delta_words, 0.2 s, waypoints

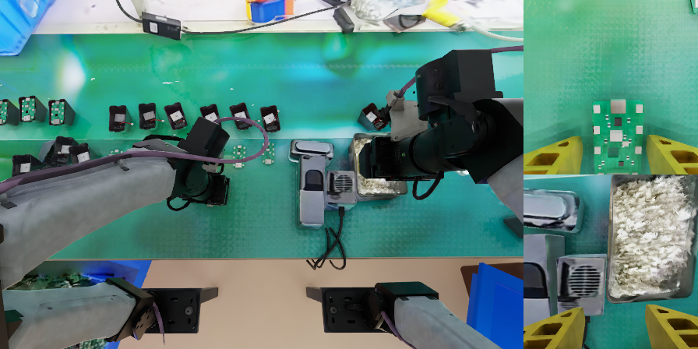R 221 406 195, 0 95 32, 100 0 1, 41. L -124 548 190, 2 98 18, 100 0 -10, 42. Camera 561, 0 92 40, 100 0 0

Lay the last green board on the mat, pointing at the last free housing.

R right 0 tipaway 0 close 1 L down 4 near 2 cw 1 tipleft 1 close 18
